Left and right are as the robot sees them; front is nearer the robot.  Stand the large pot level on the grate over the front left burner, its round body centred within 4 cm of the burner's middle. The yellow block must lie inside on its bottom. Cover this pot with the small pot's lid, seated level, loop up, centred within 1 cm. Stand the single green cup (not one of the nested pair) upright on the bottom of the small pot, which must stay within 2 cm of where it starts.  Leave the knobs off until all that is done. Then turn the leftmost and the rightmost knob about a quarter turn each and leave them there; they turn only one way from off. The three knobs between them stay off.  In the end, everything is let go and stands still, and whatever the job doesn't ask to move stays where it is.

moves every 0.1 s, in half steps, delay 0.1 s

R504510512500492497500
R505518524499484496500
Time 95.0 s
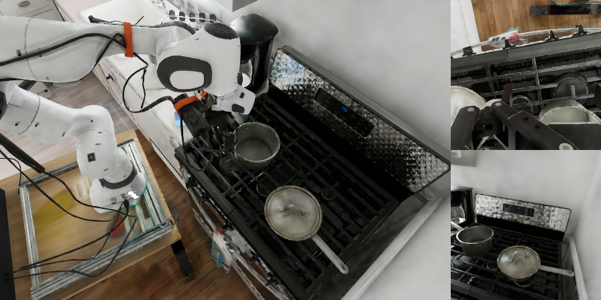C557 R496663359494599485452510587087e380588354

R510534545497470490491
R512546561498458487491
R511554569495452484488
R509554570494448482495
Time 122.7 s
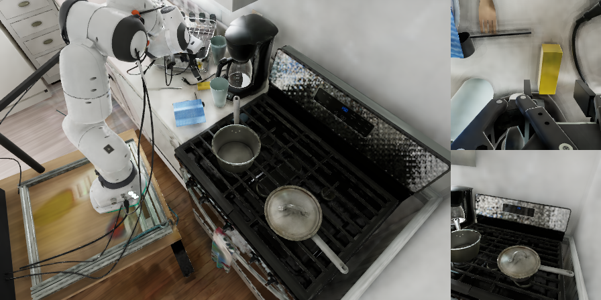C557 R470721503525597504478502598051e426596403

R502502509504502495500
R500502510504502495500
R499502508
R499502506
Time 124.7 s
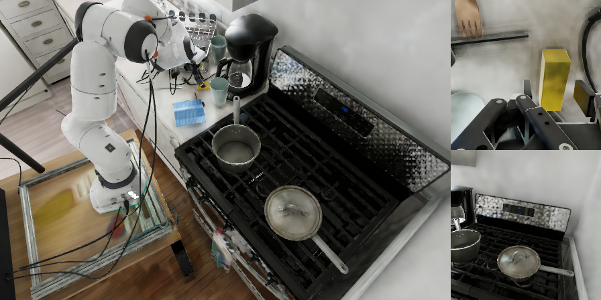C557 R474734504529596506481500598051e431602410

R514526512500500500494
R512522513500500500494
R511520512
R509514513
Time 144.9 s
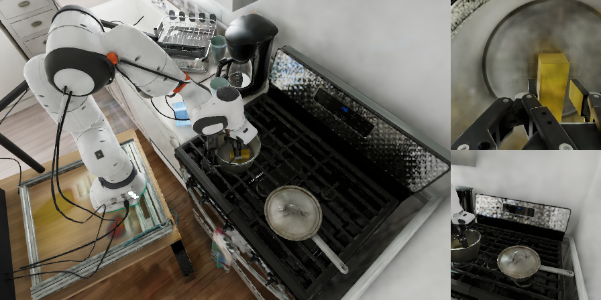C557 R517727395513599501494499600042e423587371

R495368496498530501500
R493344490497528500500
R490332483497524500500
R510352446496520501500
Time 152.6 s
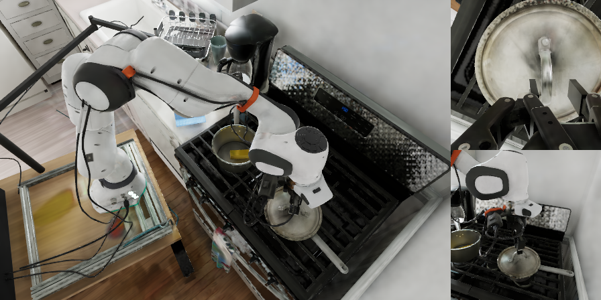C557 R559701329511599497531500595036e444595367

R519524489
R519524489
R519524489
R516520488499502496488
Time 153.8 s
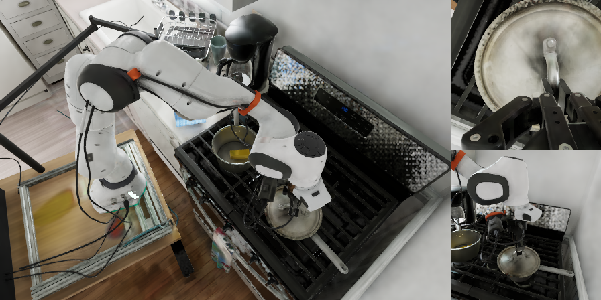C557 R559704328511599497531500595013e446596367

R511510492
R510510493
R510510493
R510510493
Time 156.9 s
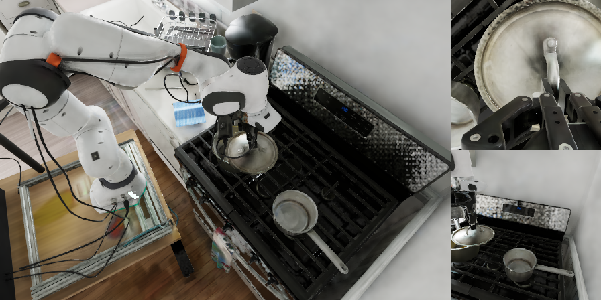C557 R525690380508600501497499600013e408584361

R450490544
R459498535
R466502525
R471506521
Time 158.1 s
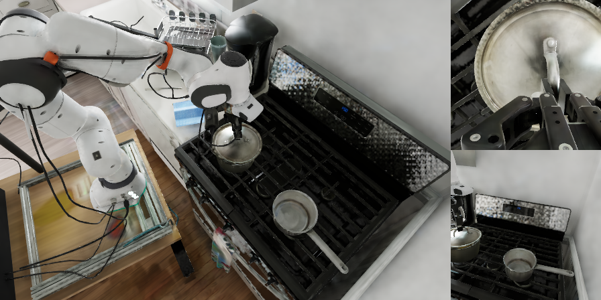C557 R513697393506600501492500600013e404584361

R495488504498504494490
R498484501496504495490
R499484498496504495490
R499484498496504495490
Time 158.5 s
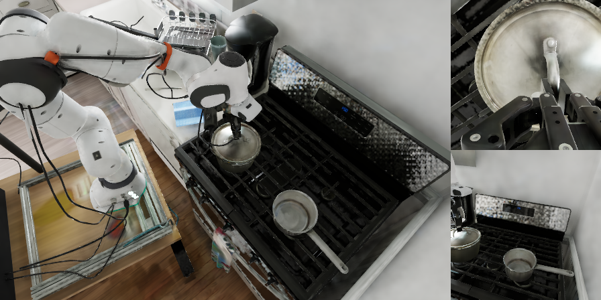C557 R513697394506600501492500600013e403584361

R499484498496504495490
R499484498
R497490500
R496494498
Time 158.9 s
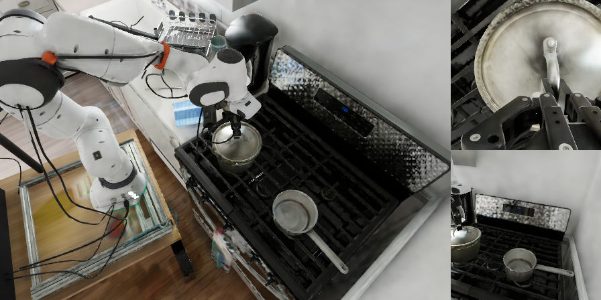C557 R513696395509600499494501600013e402584361

R496500495
R498502494
R499502496
hold
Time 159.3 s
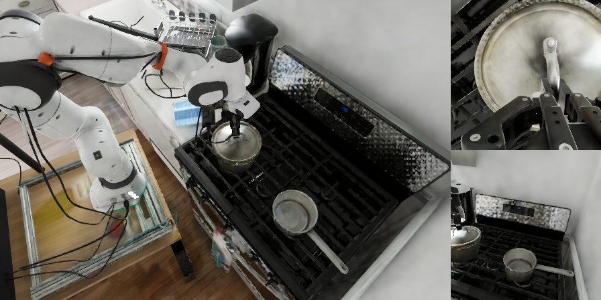C557 R513695394509600499494501600013e401584360

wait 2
R500504500
R500508500
R501514502
R501518502
R503522500
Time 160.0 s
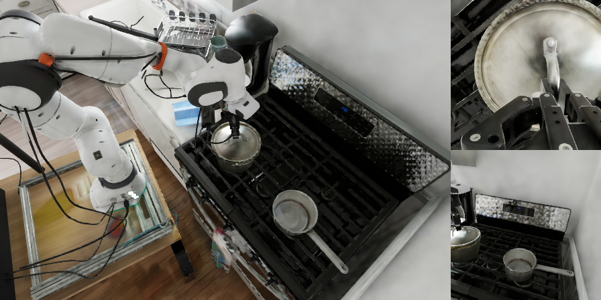C557 R512696394509600499494501600013e401584360

R506524501
R508524501
R512524503
R515522504
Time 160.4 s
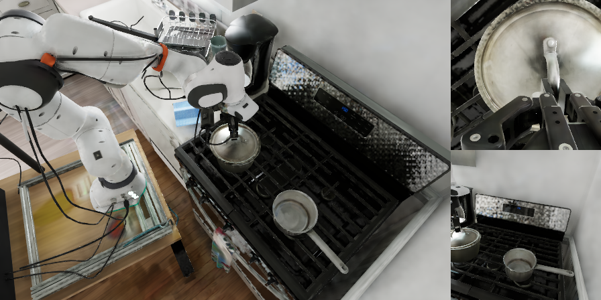C557 R511698394507600499494502600013e402584360

R515520504
R515516504
R512512503
R512512503
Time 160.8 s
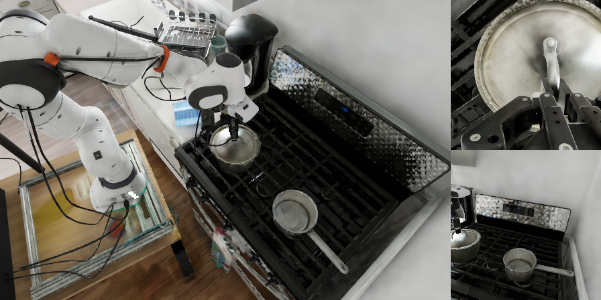C557 R511699394507600498494502600013e403584361

R512512503
R510512503
R507508502
R503504500
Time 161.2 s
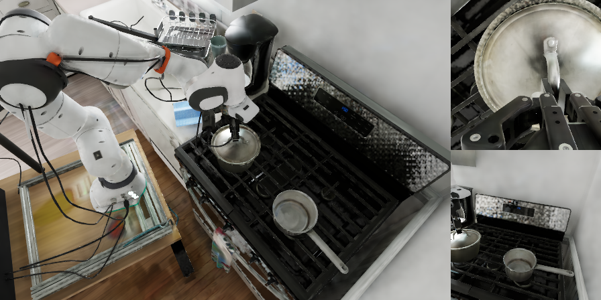C557 R512700394509600499494502600013e404584361

hold
hold
R500500500501500502527
R500496500501500502527
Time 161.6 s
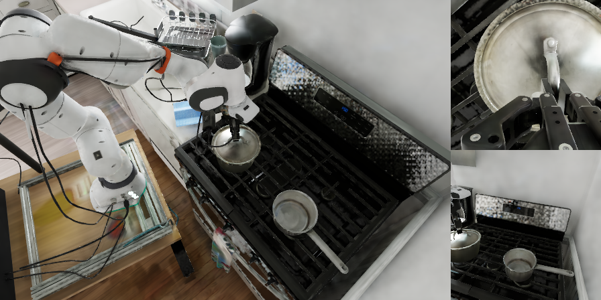C557 R513700394509600499494502600013e404584361

R500486500501500502527
R500476500501498502518
R501450502501498502508
R498428501
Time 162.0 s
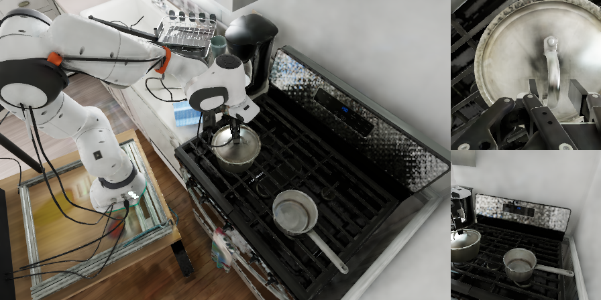C557 R513700394509600499494501600040e404584361

R486420525503498500500
R474420552503496498500
R466432565503496498500
R459458580506498498500
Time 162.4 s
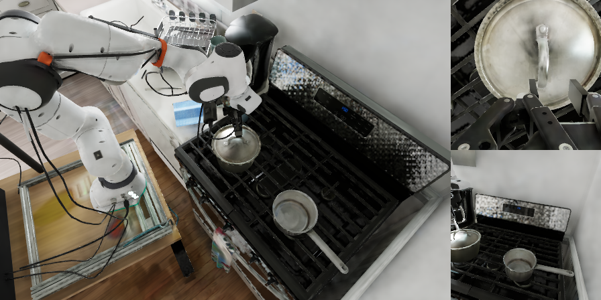C557 R514691398512599500492501600040e401584360

R458478588506500498500
R456494592508502497500
R464498569506502498500
R465502570508502497500
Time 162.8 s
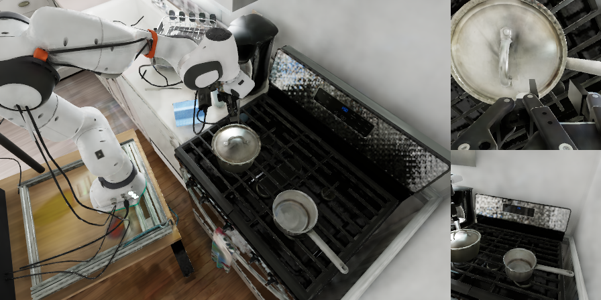C557 R511687409514599502490500600040e398585359

R467504574509502496500
R465506588508502494500
R468504568508502497500
R469508573508502497500
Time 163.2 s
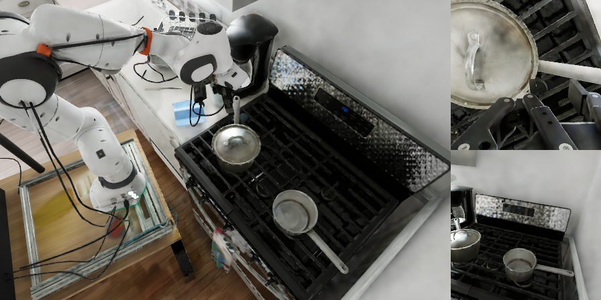C557 R507688421518598505489497599040e398584360

R471510576508502497500
R468512588508502494500
R474510569506502498500
R473514572505502496500
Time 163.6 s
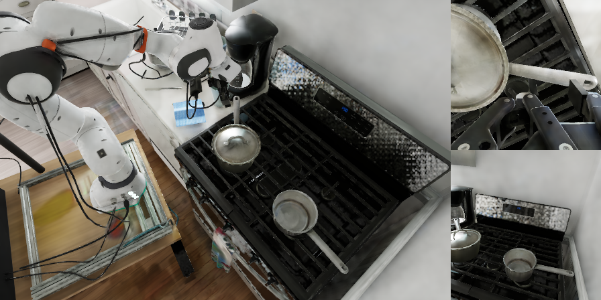C557 R504689432521597508488495599040e399584362

R473514575506502495500
R472516587508500494500
R476514565505500496500
R477516567505500496500
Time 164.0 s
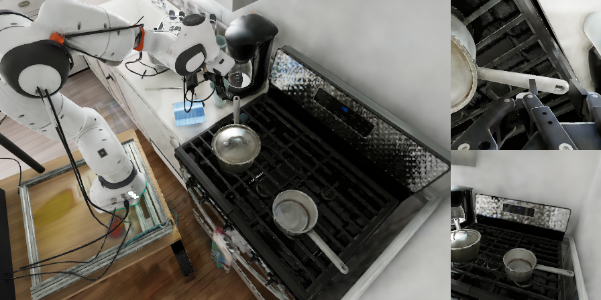C557 R501691443524596511487492599040e401584365

R478518571504502495500
R478518578505502494500
R481516566504502495500
R485516558502502496500
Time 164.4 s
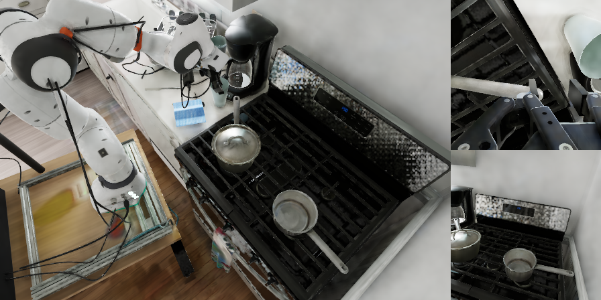C557 R498693452527595514486490598040e403584368

R491512549502502496500
R494510546
R494508542502502496500
R496508538
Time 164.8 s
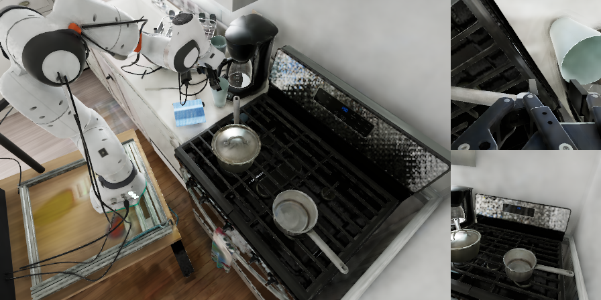C557 R495696460529594516485488598040e405584372

R496506532
R497504527500502497500
R499502526
R498502524
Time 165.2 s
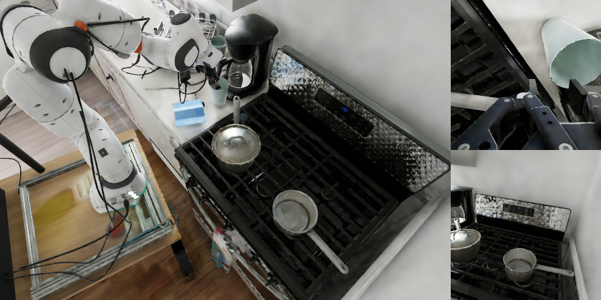C557 R494697464530594517484487598040e407584374

R498504524
R499502518
R501500514
R502498509
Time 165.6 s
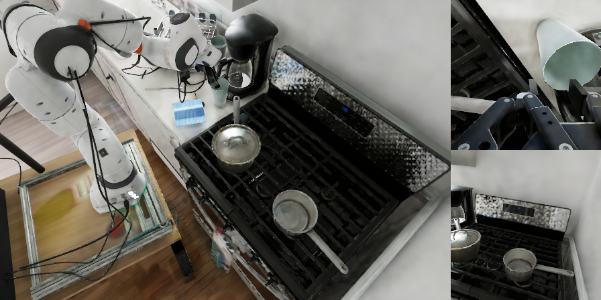C557 R494698467530594517484487598040e408585375

R503496508
R502496506
R502496506
R501498504
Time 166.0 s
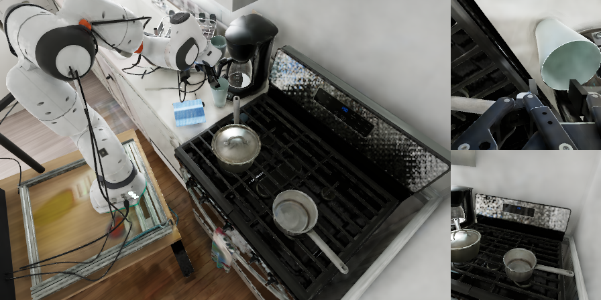C557 R494698467531594517484487598040e408585375

hold
R502500496
R502500493
R502500493
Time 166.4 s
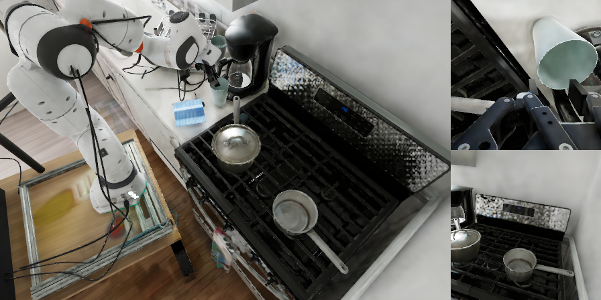C557 R494698468531593517485487598040e409585376

R501500494
hold
hold
hold
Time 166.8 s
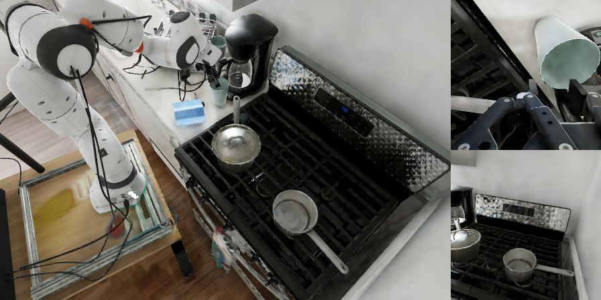C557 R494698468531594517485487598040e409585376

R504516499
R508532501
R518556504502498499494
R522570509502498499494
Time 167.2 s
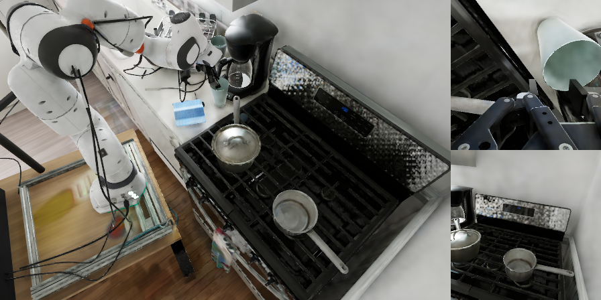C557 R495700467531594515485489598039e410585377

R522570513
R519564516
R517550520507500500500
R515538521507500500500
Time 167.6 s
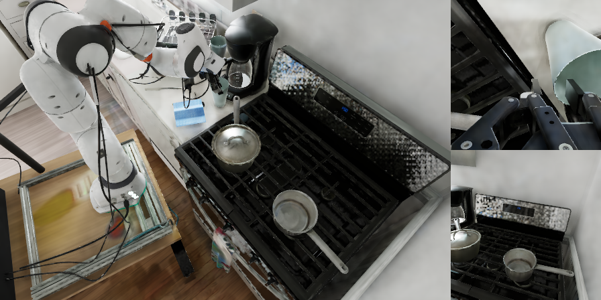C557 R497710467531594514485490598034e416586381

R513530518507500500494
R512524516507500500494
R511520515506500498495
R509514513
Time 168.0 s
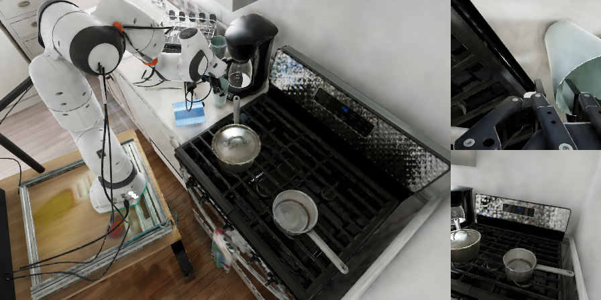C557 R499714468531594514485490598027e421588384

R508514511
R508514511
R506510508506498501487
R502506506506498501487
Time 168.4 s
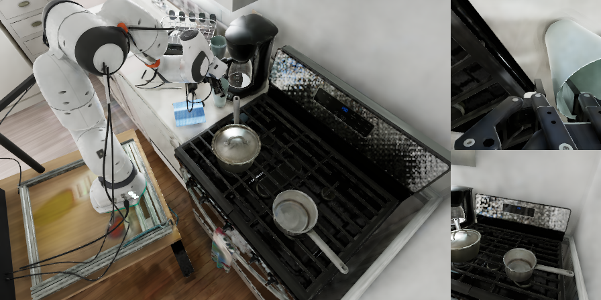C557 R499716469531594514485490598027e423588385

R501502504506498501476
R498500504506498498485
R498500504506498498486
R498500504504498499494
